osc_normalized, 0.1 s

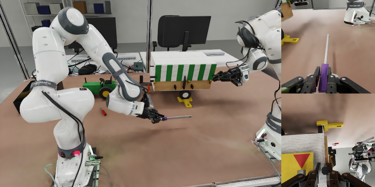R 442 -389 184, 4 95 -31, -100 5 3, 16. L 182 56 79, 5 -89 -46, -100 -5 -2, 16. Camera -546 287 723, 84 -11 -53, -13 -99 1

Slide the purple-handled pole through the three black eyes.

[0.000, 0.000, 0.000, 0.000, 0.000, 0.000, 0.61, 0.084, 0.044, 0.050, -0.026, -0.136, -0.023, 0.99]
